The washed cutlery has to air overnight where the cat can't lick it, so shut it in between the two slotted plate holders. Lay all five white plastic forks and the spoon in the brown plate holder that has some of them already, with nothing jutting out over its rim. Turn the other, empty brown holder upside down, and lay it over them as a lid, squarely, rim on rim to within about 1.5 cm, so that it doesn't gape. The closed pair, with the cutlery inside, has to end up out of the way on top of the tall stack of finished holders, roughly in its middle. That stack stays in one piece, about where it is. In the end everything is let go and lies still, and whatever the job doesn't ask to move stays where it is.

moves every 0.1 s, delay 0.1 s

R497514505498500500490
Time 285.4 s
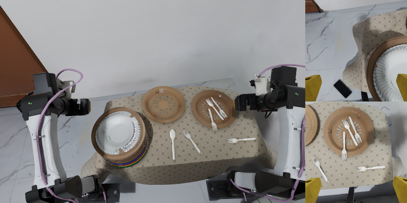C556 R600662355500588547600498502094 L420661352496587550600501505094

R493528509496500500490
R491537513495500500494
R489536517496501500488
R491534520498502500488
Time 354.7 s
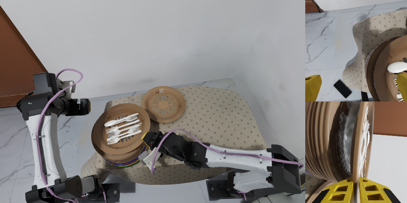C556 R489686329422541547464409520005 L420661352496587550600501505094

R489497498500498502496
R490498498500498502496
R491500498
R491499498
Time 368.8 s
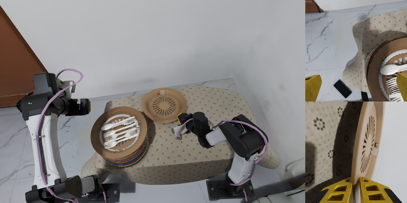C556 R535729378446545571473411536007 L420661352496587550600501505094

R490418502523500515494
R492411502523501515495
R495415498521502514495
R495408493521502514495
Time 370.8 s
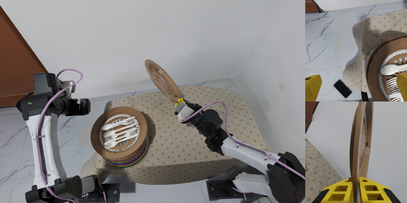C556 R528675369440504580563442551005 L420661352496587550600501505094

R504456500467497577495
R504456500467496577495
R504456500467496577495
R504456500467496577495
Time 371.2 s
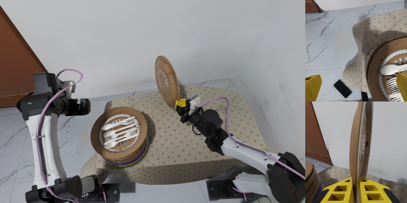C556 R527675369440504580579516559005 L420661352496587550600501505094

R504456500467497577495
R504456500467497577495
R504456501467496577495
R504456501467496576495
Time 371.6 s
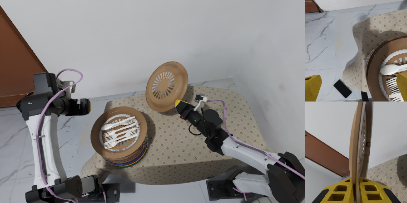C556 R527674369440504580548582532005 L420661352496587550600501505094

R504456501480498558495
R504456500493499539495
R504456500504500524495
R504456501509501516495
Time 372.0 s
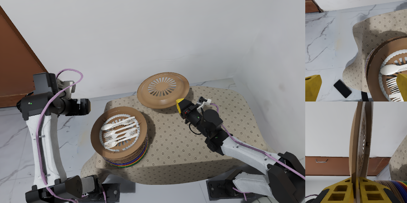C556 R527674369440504580507600500005 L420661352496587550600501505094

R504456501512501513495
R504456501513501511495
R504457500514501509495
R503460499514501508495
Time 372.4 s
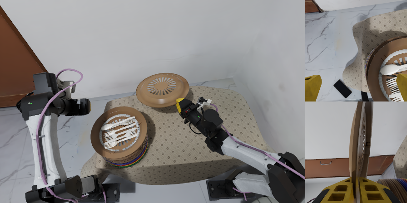C556 R527673369440503580501600497005 L420661352496587550600501505094

R503467498512501506495
R502475498510501505495
R502484499507501503495
R502490500505501501495
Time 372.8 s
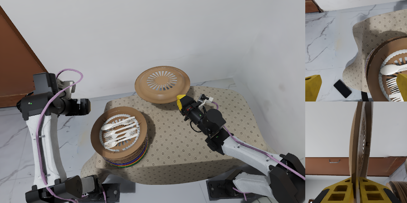C556 R528665369440492580495600505005 L420661352496587550600501505094

R501496500
hold
hold
R500503500
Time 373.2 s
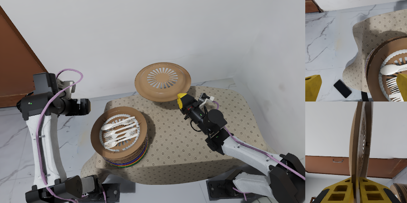C556 R528663369441489580493599509005 L420661352496587550600501505094

R500503500
R499503500
R500503500
R500503500
R500503500
R500503500
R500503500
R488505490498496499495
R477508480498492498495
R470510473498489498495
R465512468498487497495
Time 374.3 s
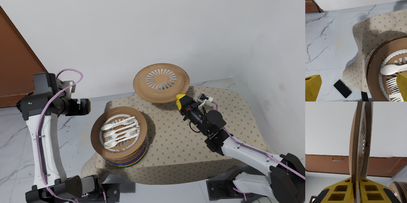C556 R525663366438489578494599509005 L420661352496587550600501505094

R466515468497488496495
R468518469496489496495
R468520469496489495495
R469520470497489495495
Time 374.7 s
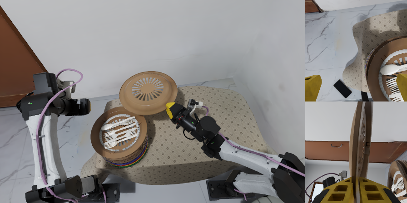C556 R513663355427490568493599508005 L420661352496587550600501505094

R469521471497490495495
R468523471496489494495
R466523471496489494495
R467521471497489494495
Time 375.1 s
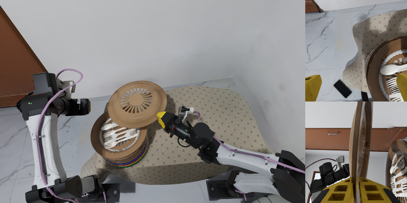C556 R504666345419493558495600506005 L420661352496587550600501505094

R466519472498489495495
R469515475498490496495
R472511479499491497495
R476507482499492498495
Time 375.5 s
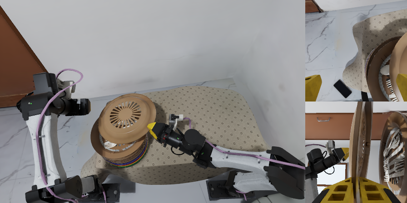C556 R494672335412499548500600503005 L420661352496587550600501505094

R483504488500494499495
R487507492500496500495
R489510495
R489512495
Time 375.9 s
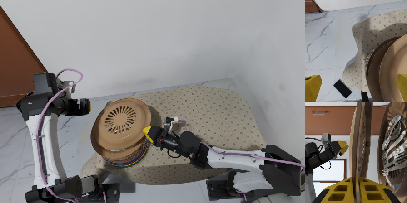C556 R490673332410500544502600502005 L420661352496587550600501505094

R491511495
R493509496
R494509496
R494512496
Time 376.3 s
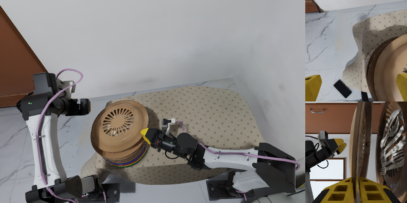C556 R488676331410500543501600502005 L420661352496587550600501505094

R495513496
R497512496
R499510497
R499510497
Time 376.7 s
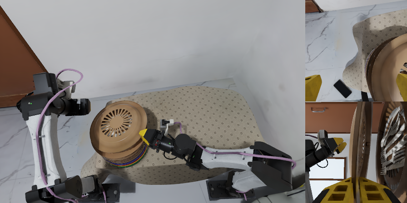C556 R487676331409499542500600503005 L420661352496587550600501505094

R499511497
R499512497
R500511497
R500507499
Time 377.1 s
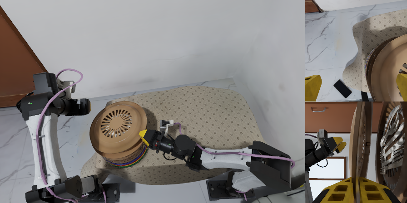C556 R486678330409499542500600503005 L420661352496587550600501505094

hold
hold
hold
hold
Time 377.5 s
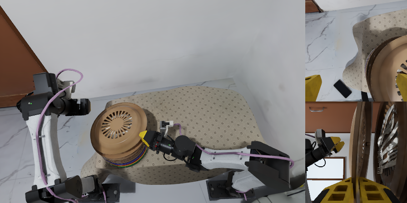C556 R486679330409500542501600502005 L420661352496587550600501505094

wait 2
R497502498499500498495
R494503496498500496495
R494506497498500496495
R495508499498500497495
R497504502
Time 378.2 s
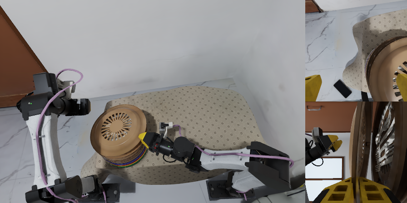C556 R486681328409502542503600502005 L420661352496587550600501505094

R497501502
R498500502499500499519
R498500501499500499519
R498500501499500499515
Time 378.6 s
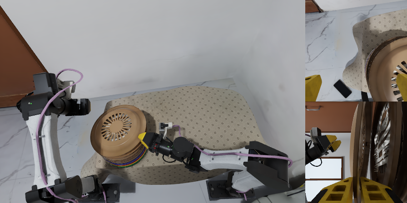C556 R486681329409502542503600502015 L420661352496587550600501505094

R498500501
R498500501
R498500501
R498502501497500496500
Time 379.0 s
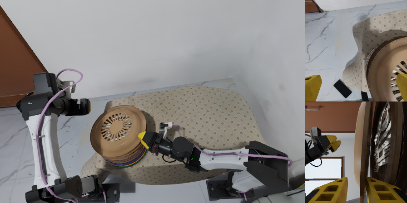C556 R485681329409502542503600501023 L420661352496587550600501505094

R499503501495500492500
R499504501494500489500
R501503500493500487500
R503504500492501487500
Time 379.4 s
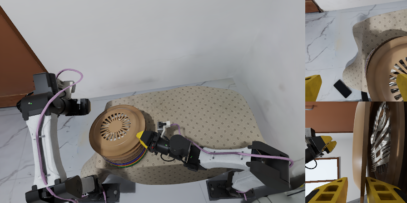C556 R484681329410510542511599498023 L420661352496587550600501505094

R504506499492501486500
R504508499492501486500
R505508499492501485500
R505506498492501486500
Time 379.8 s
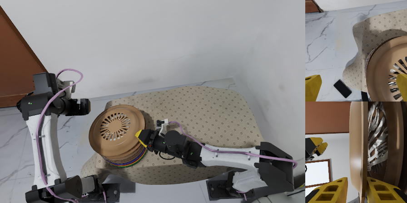C556 R483682330412524541523597493023 L420661352496587550600501505094

R506506498492501486500
R506506498492501486500
R507507498492501485500
R507509498492501485500
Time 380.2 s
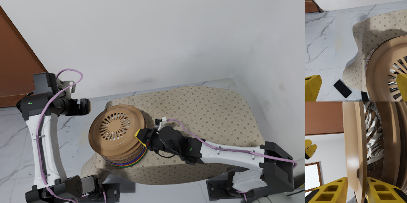C556 R483682330416538539535593487023 L420661352496587550600501505094

R507513498491501484500
R511517495492501487500
R516518493494501490500
R521516490495501493500
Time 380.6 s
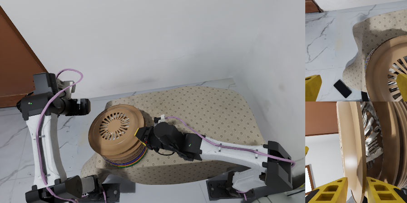C556 R484682329421549537546587482023 L420661352496587550600501505094

R523510489497501495500
R533494484496501495519
R542480479496501493519
R549470475495501491528
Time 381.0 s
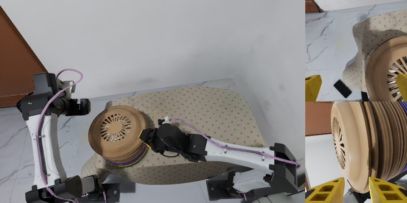C556 R490682327424554536550584480036 L420661352496587550600501505094

R552464474495501490519
R538478482495501492510
R527499489496501492500
R516517494496501491500
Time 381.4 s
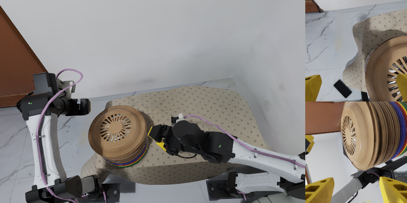C556 R501667321424555535551584479059 L420661352496587550600501505094

R510519497496501492500
R507514498497501495500
R505511498498501496500
R504509499498501497500
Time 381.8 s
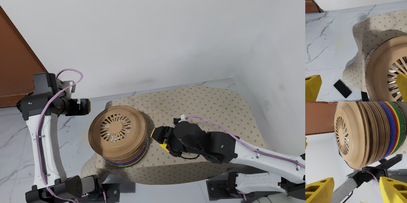C556 R503670320427560534555580477059 L420661352496587550600501505094

R503507500
R502506500
R501504500
R500503500
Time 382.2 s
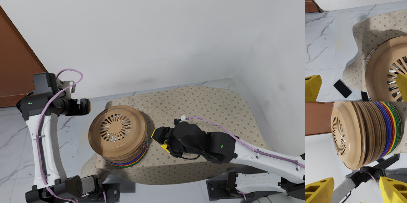C556 R504671320429561534556579476059 L420661352496587550600501505094

hold
hold
hold
hold
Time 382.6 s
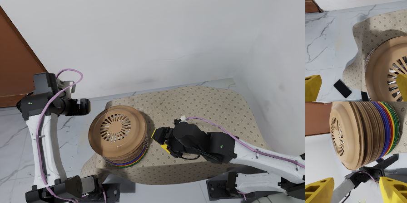C556 R504672320429562534557578475059 L420661352496587550600501505094

hold
hold
hold
hold
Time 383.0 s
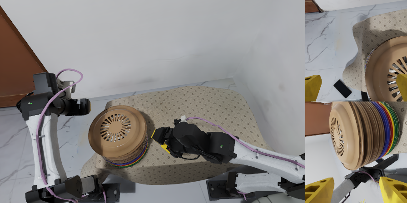C556 R504672320429562534557578475059 L420661352496587550600501505094

hold
hold
hold
hold
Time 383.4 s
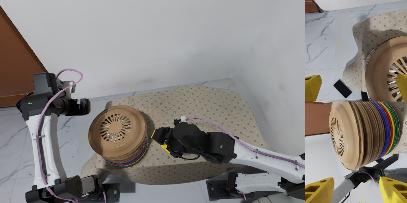C556 R504672320429562534557578475059 L420661352496587550600501505094

done
